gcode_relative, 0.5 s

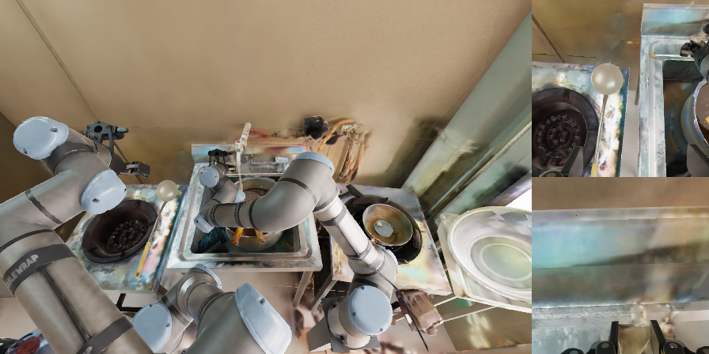R 705 149 106, 78 -8 -62, -10 -99 0, 30. L 376 375 428, 48 2 -88, 1 -100 -2, 88. Camera -112 -6 951, 65 -4 -76, -7 -100 -1

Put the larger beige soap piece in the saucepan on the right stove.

T1 G91 G1 X-0.3 Y0.3 Z0.7 A0.0 B0.0 C0.0 S0.0
